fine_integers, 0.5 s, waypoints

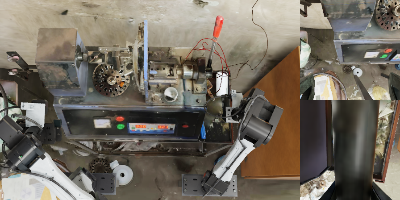R 296 -341 -136, 11 25 -96, 5 -97 -25, 33. L 188 329 274, 56 -2 -83, 0 -100 2, 83. Camera 6 -4 1342, 24 0 -97, 2 -100 0
29583,-34092,-13566,-28857,-549,-1615,3300,18838,32932,27360,29898,90,9063,8342

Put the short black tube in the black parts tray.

33930,-29506,-23917,-29761,-2391,-2206,0,18849,32941,27367,29895,87,9060,8422
